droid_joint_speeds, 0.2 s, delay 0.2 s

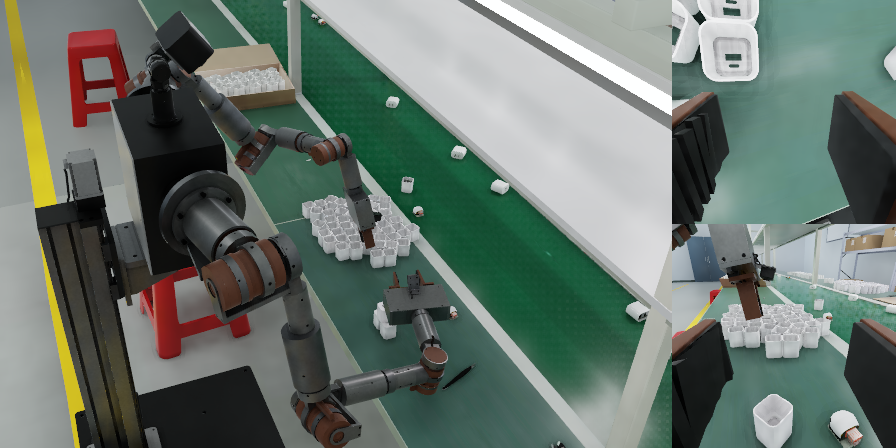R joints -86 81 94 -75 104 71 -101, 475 -120 149, 23 97 0, 97 -23 0, 50. L joints -124 -79 147 -98 -32 86 -65, 476 125 103, 15 -27 -95, -16 -95 25, 42. Camera -241 -1458 1342, 30 77 -56, 93 -37 0

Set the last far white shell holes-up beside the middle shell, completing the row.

[0.00, 0.00, 0.00, 0.00, 0.00, 0.00, 0.00, 0.31, -0.10, -0.12, 0.19, 0.14, 0.14, 0.26, -0.08, 0.41]
